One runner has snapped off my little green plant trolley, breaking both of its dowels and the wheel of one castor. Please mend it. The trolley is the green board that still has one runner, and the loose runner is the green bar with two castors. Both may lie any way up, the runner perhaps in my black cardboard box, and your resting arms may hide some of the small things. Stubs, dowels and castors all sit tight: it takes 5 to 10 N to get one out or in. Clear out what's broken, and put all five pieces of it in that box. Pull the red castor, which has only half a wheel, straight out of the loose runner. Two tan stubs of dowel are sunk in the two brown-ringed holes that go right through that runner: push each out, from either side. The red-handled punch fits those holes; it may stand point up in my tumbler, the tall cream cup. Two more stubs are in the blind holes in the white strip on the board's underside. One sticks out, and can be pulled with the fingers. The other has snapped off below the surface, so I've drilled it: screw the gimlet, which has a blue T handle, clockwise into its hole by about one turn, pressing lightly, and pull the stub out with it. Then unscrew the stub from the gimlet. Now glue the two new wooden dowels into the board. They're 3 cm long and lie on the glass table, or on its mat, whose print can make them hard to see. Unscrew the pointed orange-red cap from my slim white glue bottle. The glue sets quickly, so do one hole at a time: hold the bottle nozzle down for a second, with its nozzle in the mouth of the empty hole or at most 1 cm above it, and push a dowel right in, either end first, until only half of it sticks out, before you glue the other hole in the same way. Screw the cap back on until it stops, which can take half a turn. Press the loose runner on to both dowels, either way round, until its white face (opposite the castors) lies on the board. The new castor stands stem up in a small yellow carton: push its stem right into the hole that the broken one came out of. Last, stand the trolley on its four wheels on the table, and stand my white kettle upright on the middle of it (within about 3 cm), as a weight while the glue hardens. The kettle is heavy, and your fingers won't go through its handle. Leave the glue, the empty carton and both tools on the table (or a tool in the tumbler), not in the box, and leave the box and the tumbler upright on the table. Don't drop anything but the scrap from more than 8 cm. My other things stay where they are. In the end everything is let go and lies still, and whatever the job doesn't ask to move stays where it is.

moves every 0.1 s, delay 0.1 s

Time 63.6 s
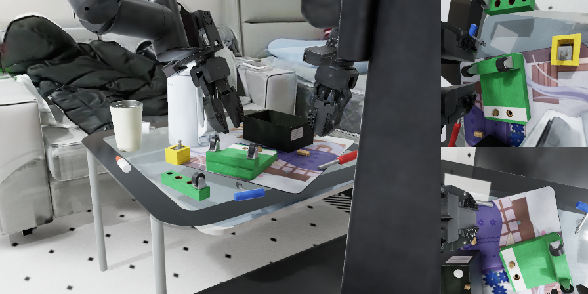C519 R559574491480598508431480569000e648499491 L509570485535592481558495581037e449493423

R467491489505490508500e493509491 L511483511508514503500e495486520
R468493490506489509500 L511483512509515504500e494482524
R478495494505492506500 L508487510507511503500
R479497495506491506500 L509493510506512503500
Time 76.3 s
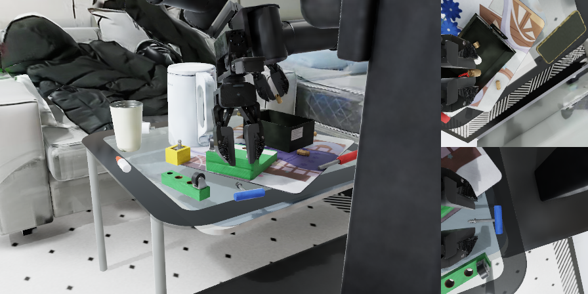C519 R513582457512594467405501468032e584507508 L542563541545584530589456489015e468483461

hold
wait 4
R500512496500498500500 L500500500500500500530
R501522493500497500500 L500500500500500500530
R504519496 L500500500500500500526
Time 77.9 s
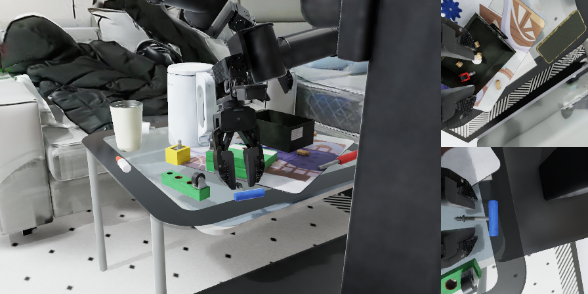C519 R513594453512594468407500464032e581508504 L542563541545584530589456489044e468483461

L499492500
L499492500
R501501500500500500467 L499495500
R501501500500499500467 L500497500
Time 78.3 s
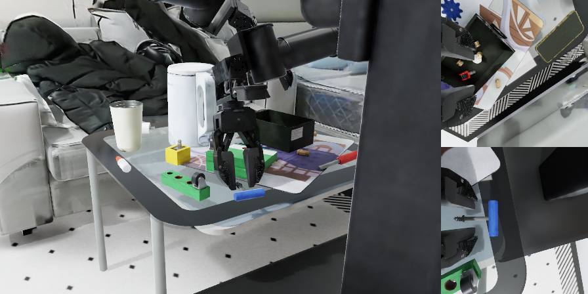C519 R513594453512594468407500464028e581508504 L542561541545584530589456489044e467482461

R501501500500499499476
R500501501500500499493
R501501501500500500493
R501501501500500500493
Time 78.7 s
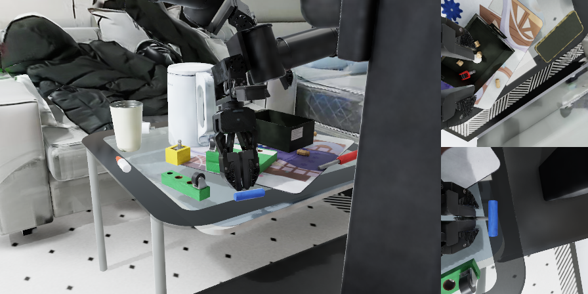C519 R513594453513594468407500463007e582508504 L542560541545584530589456489044e467482461

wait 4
R503486502500502501493
R505471502500503501493
R502463499499503502493
R506465499498508506493
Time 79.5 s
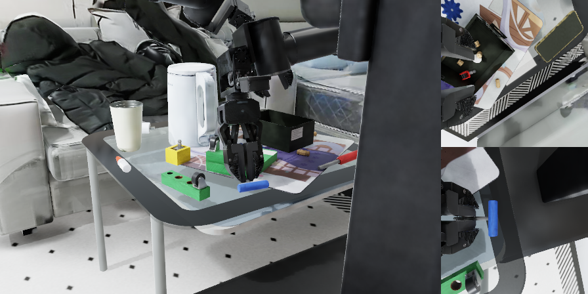C519 R515588454512594468406500466007e586508506 L542560541545584530589456489044e467482461

R516468504498513509493
R515477501498510507493
R513476499496510507493
R517473503495514509493
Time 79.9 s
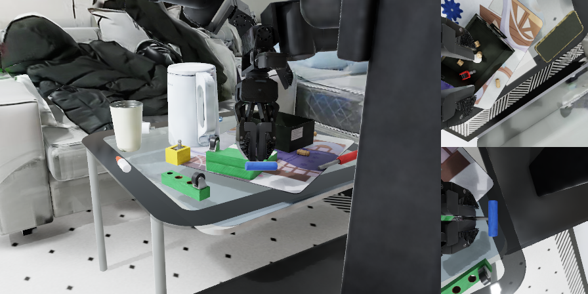C519 R521577456497593465402490482007e603508509 L542560541545584530589456489044e467482461

R514482503497510506493
R512480501496510506493
R515475505494514509493
R522475511493516509493
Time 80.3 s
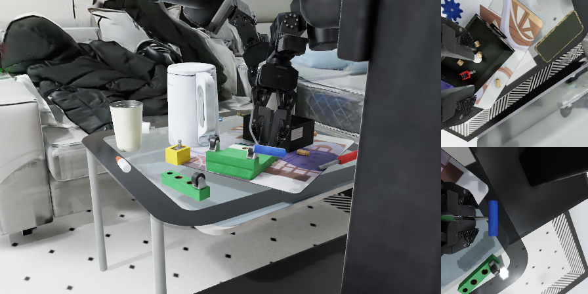C519 R527571458483591462402481498007e618505510 L542560541545584530589456489044e467482461

R520476511492516509494
R517480516491516509494
R516483520491516509494
R511488522492513507494 L498488492500497499500
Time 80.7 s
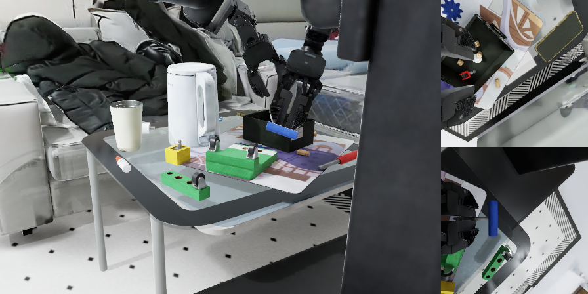C519 R535562466460581457409470528007e641492510 L542560541545584530589456489044e465482459

R509492520493510506494 L497475485500495498500e478500483
R507495521494510506494 L497469481500494496500e475501478
R508499523493509504494 L496475476501492496500
R506500523492509505494 L495482470501490495500
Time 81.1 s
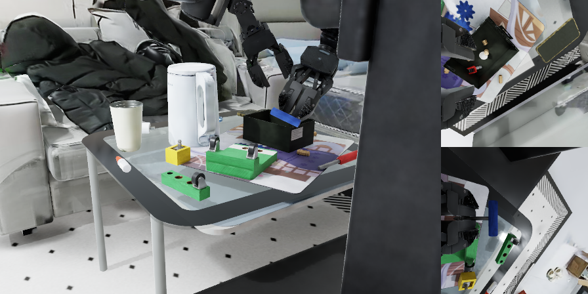C519 R538560472449573455416467542007e651481511 L540550535545583534589454496044e459483453

R505501527493509505493 L496487465499491494500
R506503527492509504493 L496491464499490493500
R503504529492509505493 L495495464500489493500
R504506530492508505493 L494499462500489493500
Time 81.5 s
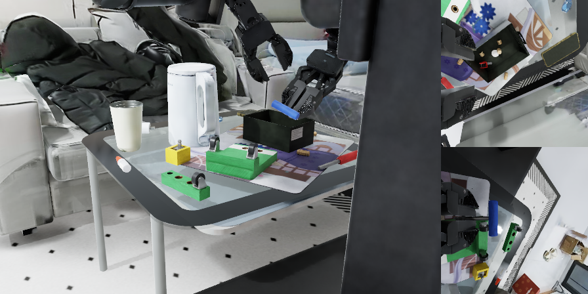C519 R540560481438563454424467557007e654476512 L538545522546579541584447508044e451488436

R504506530491508504493 L494501462500490493500
R503506530491508504493 L495503462500490493500
R501505526492507505493 L496503465500491493500e497508450
R501503518495504503493 L498502477499494495500e500506466
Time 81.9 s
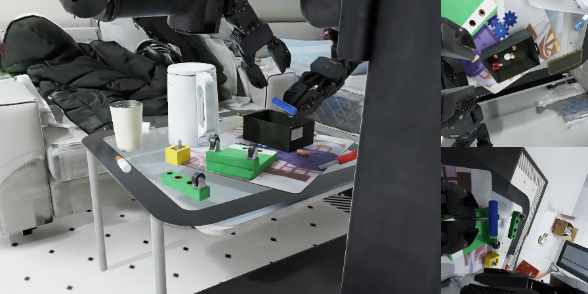C519 R541562492429553453433471569007e653477512 L535545508546574548577439520044e446491417

R501502515496503503493 L498505483499495496500
R499500514495503503493e497512494 L498506485500495496500
R499502514495503502493e497512494 L498509482500496497500
R499501511496503503493 L500507485500497497500
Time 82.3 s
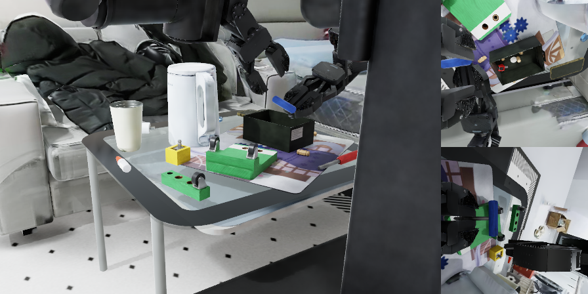C519 R542563498425547453437474574007e652480511 L534547501546572552572435525044e446492405

R499500509497502502493 L500505488499497497500
R499500507498502501493 L500504491499497498500
R498499506498502502493 L500504492
R498499506498502502493 L501504491500499498500
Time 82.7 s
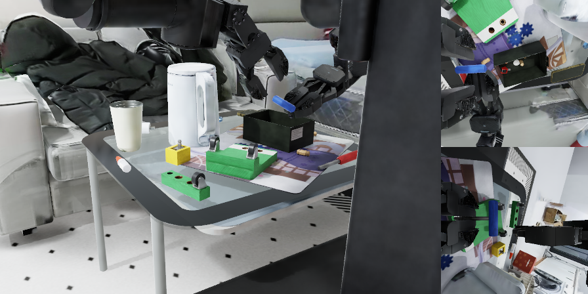C519 R543564502423544453440476577007e651483510 L533548497546571553569433528044e446491399

R499500506498501502493 L500504492500498498500
R498499505498501502493 L500504492
R497499504 L501502495
R497497502 L501501498
